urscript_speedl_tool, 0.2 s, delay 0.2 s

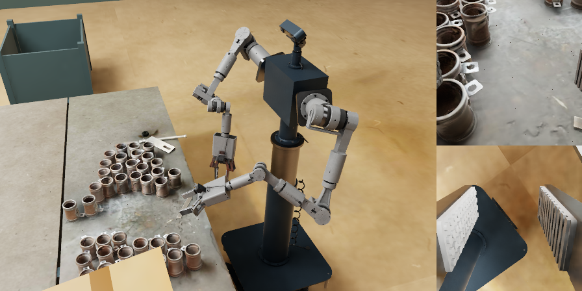R 15 1156 1444, -7 98 -19, -95 -1 31, 41. L -139 1084 1183, -89 47 2, 1 -1 100, 81. Base. Camera 1260, 0 56 83, 100 0 0

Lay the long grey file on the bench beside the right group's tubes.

speedl(in_tool([0.000, 0.000, 0.000, 0.00, 0.00, 0.00]), a=5) # right
rq_move(126) # right
speedl(in_tool([0.000, 0.000, 0.000, 0.00, 0.00, 0.00]), a=5) # left
rq_move(0) # left
set_base([0.050, 0.000, 0.00])
